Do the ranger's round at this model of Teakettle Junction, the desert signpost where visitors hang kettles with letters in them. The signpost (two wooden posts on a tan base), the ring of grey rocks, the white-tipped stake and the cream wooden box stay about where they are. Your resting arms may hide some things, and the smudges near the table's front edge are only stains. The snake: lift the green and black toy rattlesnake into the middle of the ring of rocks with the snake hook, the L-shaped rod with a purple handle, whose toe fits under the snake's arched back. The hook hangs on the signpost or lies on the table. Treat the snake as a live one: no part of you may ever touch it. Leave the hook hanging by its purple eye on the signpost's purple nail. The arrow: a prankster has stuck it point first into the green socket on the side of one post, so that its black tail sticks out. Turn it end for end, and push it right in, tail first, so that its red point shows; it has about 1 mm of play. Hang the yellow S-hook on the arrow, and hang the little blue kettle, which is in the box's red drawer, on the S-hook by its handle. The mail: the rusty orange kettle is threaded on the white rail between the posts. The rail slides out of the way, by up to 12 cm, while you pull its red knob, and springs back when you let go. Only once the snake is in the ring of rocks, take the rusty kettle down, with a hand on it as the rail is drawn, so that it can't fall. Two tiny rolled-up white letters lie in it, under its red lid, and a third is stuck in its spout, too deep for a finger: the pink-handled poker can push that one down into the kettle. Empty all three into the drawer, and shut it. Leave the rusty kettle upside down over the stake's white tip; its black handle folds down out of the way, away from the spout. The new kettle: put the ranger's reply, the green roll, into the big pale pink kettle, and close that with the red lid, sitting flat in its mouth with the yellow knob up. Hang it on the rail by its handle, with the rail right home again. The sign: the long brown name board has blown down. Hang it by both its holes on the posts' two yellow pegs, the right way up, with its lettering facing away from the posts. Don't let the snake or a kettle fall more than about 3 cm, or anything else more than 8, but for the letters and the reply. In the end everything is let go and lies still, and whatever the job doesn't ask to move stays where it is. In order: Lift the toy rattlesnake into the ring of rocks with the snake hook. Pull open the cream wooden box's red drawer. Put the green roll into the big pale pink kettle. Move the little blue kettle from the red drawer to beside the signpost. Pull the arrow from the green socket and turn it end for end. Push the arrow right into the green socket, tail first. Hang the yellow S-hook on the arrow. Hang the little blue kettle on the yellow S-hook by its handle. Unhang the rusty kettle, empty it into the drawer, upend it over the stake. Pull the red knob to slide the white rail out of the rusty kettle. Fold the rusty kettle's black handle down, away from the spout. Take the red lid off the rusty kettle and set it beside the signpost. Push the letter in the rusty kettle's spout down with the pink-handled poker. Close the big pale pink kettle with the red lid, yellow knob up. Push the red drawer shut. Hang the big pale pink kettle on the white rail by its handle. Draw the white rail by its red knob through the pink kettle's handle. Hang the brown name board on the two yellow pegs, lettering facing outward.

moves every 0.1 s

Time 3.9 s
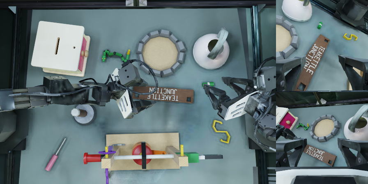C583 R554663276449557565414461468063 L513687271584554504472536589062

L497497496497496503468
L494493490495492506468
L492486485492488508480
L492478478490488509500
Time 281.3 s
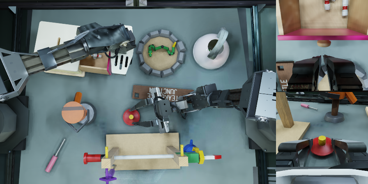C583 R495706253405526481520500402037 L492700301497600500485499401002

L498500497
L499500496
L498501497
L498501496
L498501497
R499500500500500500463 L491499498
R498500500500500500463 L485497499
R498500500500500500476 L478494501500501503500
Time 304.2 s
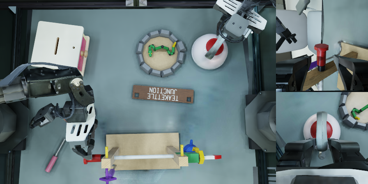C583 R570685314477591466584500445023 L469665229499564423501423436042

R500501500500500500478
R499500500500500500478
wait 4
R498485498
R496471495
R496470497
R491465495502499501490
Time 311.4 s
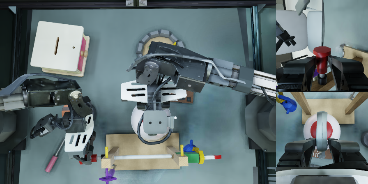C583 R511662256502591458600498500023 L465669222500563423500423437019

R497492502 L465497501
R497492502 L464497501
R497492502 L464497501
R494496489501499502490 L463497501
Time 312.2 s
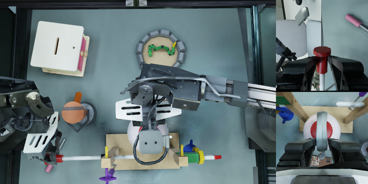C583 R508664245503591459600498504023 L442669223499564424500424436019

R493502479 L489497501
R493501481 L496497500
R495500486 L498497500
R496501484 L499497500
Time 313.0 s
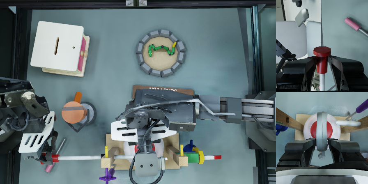C583 R505666235502591459600500506023 L441669223499565424499424435019

R499501492 L499497500
R499501492 L500497500
R499501491 L500497500
R499501491 L500497500
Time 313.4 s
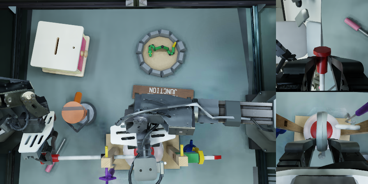C583 R505667232502591459600500505023 L441669223499565424499424435019

R499502491 L500497499
R500500494 L500497499
R500499497 L500497499
L500497499
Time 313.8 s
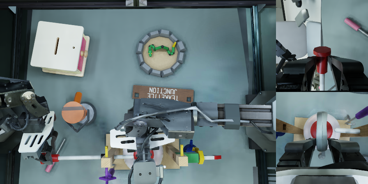C583 R504667231502591459600500506023 L441669223499565424499424435019

L501497499
L500497499
L500498500
L500498499
L501498499
R500498501 L500498499
L501498499
L501498499
L501498499
R500498500 L501498499
R500498499 L509498499
L518498499
L525498499
R500498500 L529499500
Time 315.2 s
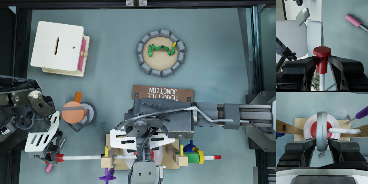C583 R504668230502591459600500505023 L445669223498564423500423436019

L529499500
L531499500
L530499500
L531499500
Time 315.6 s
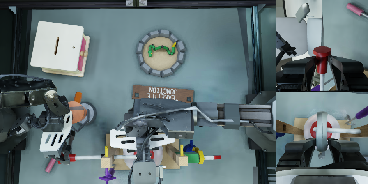C583 R504668230502591459600500505023 L452669223498564423500423436019

L530499500
L531499500
L530500500
L528500500
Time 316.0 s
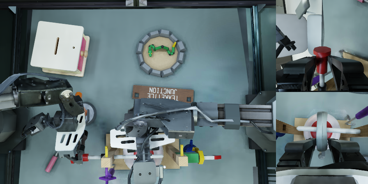C583 R504667230502591459600500505023 L462669223498563423500423437019

L522500500
L518500500
L516500501
L516500500
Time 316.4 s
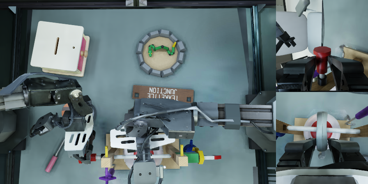C583 R504667230502591459600500505023 L466669223498563422500422437019

L515500500
L512500500
R500501501 L509500500
R500503502 L506500500
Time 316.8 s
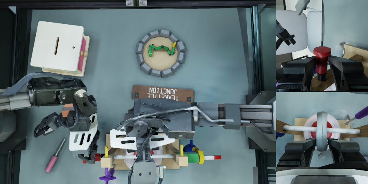C583 R504667230502591459600500505023 L469669223499563422500422437019

R500505502 L505500500
R501506502 L505500500
R501505502 L504500500
R501505502 L504500501
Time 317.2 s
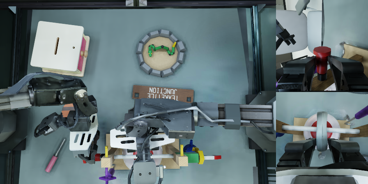C583 R504668230501591459600501505023 L469669223499563422500422437019

R501504502 L504500500
R501504502 L504500500
R501504502 L504500500
R501504502 L504500500
R501504502 L504500500
R501504502 L504500500
R501505502 L504500500
R501505502 L504500501
R501504502 L504500500
R501504502 L504500500
R501504502 L504500500
R501506502500499499540 L504500500501499500524
R501507502500499499540 L504500500501499500524
R501507502500500499533 L503500500501500499520
R500507502500500498513
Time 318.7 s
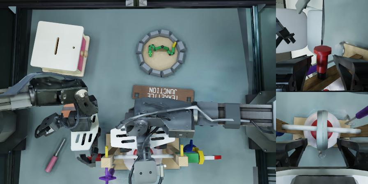C583 R504668231501591458600501505061 L470669223499563422502422437041

R500501510501503498500 L500492510
R500498519501506498500 L498483520
R499500525502511497500 L490477527
R498502527503515498500 L482473529
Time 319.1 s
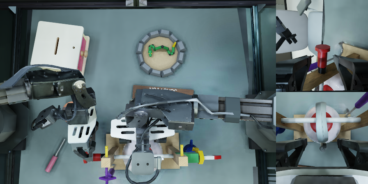C583 R504668236500591459600498496061 L468664228498563422502422437042

R499502520503512498500 L483478521
R500505516502512498500 L478480515
R502508515502513498500 L471481510
R501509516503514498500 L465482509
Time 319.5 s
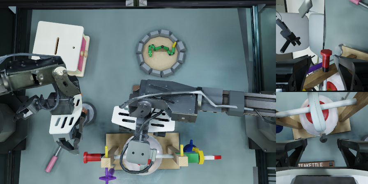C583 R504669241496592461598497483061 L462657233499563422501422437042

R502510520503517498500 L463485507
R503513521503519497500 L463487505
R504514523504521497500 L475494502
R504515522504521497500 L487498501
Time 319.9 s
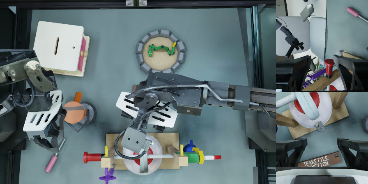C583 R505673249490594467590495458061 L451652235500563423500423437042

R506516521503521498500 L494503501
R506516521503521498500 L496504501
R507517521503522498500 L497504501
R508517520503522499500 L497504501
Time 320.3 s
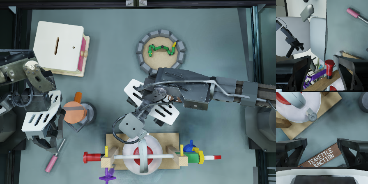C583 R507678255485595473578495438061 L451651235500563423500423437042

R508517518503521499500 L497504501
R509517519503521499500 L497504501
R511517518503521499500 L497504501
R512518518502521500500 L497504501
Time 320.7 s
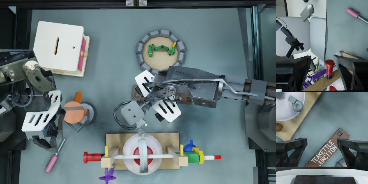C583 R511684261478596481556496417061 L450652235500563423500423437042

R511517517502522500500 L497504501
R512518517502522500500 L498503501
R513518516502521501500
R514518515502521501500
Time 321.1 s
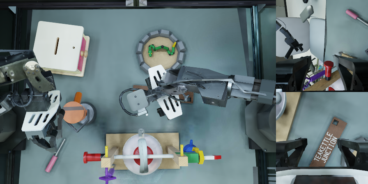C583 R515689267473596489531498405061 L450652235499564423501423436042

R515518515501521502500
R516518514501521502500
R516517513501520502500
R517517512501520502500
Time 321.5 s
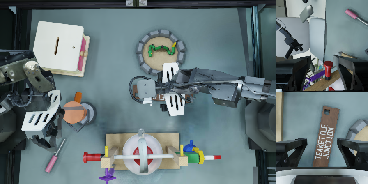C583 R520693271468595498505499400061 L450652235499564423501423436042

R511513508501512501500
R509510506501509501500
R509510505500509501500
R510512504501506501500
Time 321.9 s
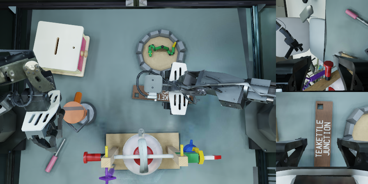C583 R523695272465594502493499400061 L450652235499564423501423436042

R509514503501503500500
R507514501
R506513501
R507513501
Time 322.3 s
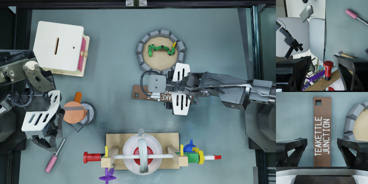C583 R525698272464593503490500400061 L450652235499564423501423436042

R507514500
R506513501500501498500
R505511501
R503509500
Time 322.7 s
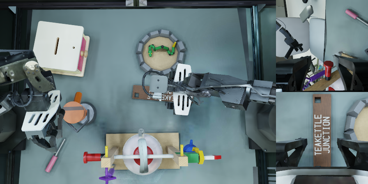C583 R526699272464593503489499401061 L450652235499564423501423436042

R503508501
R503509500
R503509500
R503509501
R503509500
R503509500
R503508501
R503509500
R503509500
R503508501
R503509501
R501516500501499497500
R499522500501499497500
R500519500500499497500
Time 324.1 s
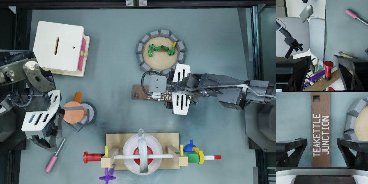C583 R526702273465593504489500401061 L450652235499564423501423436042

R499519499
R499519499
R498519500
R499515499
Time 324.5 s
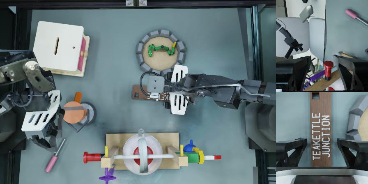C583 R525706273466594504488499401061 L450652235499564423501423436042

R499514499501498497500
R499514499501498497500
R498514498
R496513498
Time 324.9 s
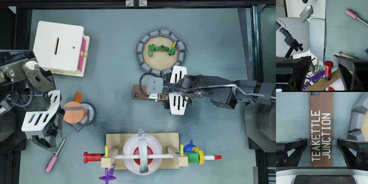C583 R526709273467594504489500401061 L450652235499564423501423436042

R496511499
R497509499
R496506499
R497505499
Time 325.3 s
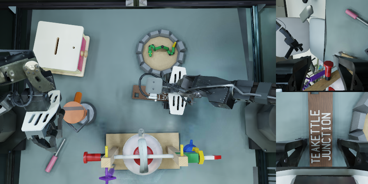C583 R525711273467594504489500401061 L450652235499564423501423436042

R497505498
R497505499
R497505499
R498505498
R498505498
R498505499
R497505498
R498505498
R497505498
R497505499
R497505498501498499460
R497504499501499499460
R497504499501499500460
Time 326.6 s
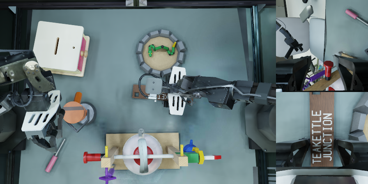C583 R525711273467594504489500401048 L450652235499564423501423436042

R498505499500499499460
R498505499500498499460
R498505499
R498504500
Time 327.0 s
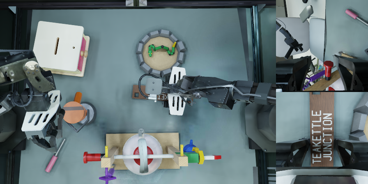C583 R525711273467594504489500401048 L450652235499564423501423436042

R498505500
R498505500
R498505500
R497489500499499499490
R497473500
R494462500492499501490
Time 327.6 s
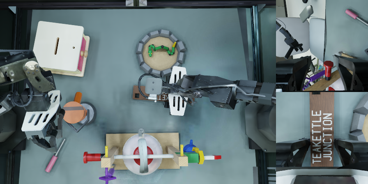C583 R526708272469595502490499401048 L450652235499564423501423436042

R492459501485499502490
R492463502480500501490
R491465502478501501490
R491468499478500501490
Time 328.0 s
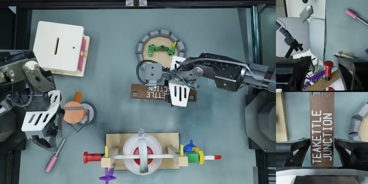C583 R524693271467592479491475404048 L450652235499564423501423436042

R491470498478499502490
R490474498478499501490
R490475498478499501490
R491476498478498501490
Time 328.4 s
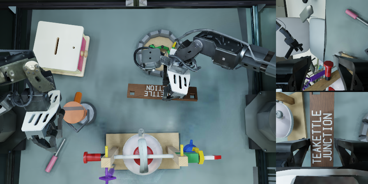C583 R522683270465583456492451413048 L450652235499564423501423436042

R490476497477498501490
R490477498477498501490
R490477498477499501490
R489477497478498501490
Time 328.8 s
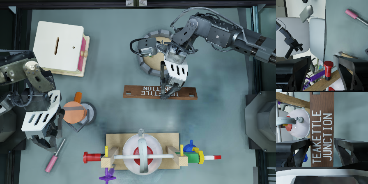C583 R519674269465568435494429430048 L450652235499564423501423436042

R488476496478498501490
R488477494477498501490
R488476494477499501490
R488476493477499501490
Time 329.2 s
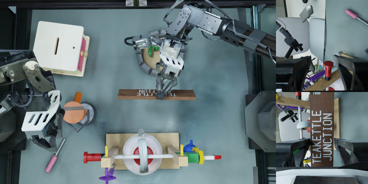C583 R516665266465548419495413451048 L450652235499564423501423436042

R488475492477499502490
R487475489477499502490
R487476487477499502490
R485476481478499502490
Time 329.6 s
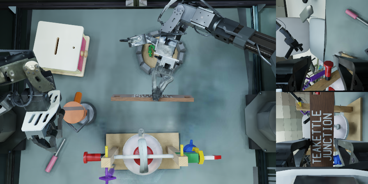C583 R512657263464524410496403476048 L450652235499564423501423436042

R485478476477498502490
R486480467481498502490
R488486463484498501490
R492493470489498500490
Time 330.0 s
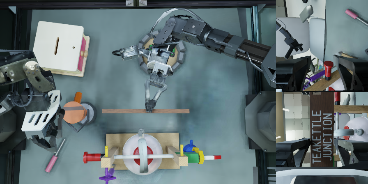C583 R507650253465504406499400496048 L450652235499564423501423436042

R496497474494499500490
R498499478
R499499479
R500497481
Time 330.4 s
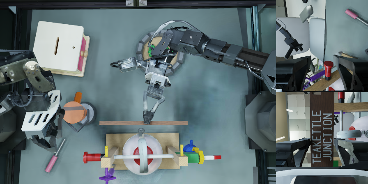C583 R506650247465501406498400499048 L450652235499564423501423436042

R500497484
R500498487
R500499487
R501499487
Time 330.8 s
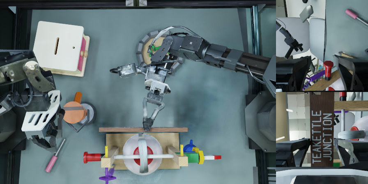C583 R506650243465501406498400499048 L450652235499564423501423436042

R501499487
R501498488
R501499489
R501499492
